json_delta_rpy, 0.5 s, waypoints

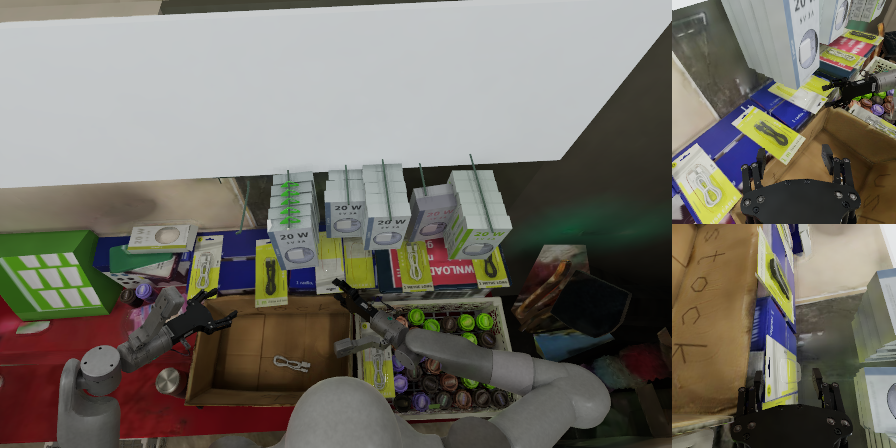R 408 6 247, 68 69 -24, 30 4 95, 60. L 334 281 409, 60 -65 -47, -73 -68 0, 69. Camera 71 11 1237, 49 -1 -87, -5 -100 -2

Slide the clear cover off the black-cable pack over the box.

{"right": {"position": {"x": -35.2, "y": -12.8, "z": 39.2}, "rotation": {"roll": -0.5, "pitch": 2.5, "yaw": 13.0}}, "left": {"position": {"x": 0.1, "y": 0.2, "z": 0.1}, "rotation": {"roll": -0.1, "pitch": 0.0, "yaw": 0.1}, "grip": 0.99}}
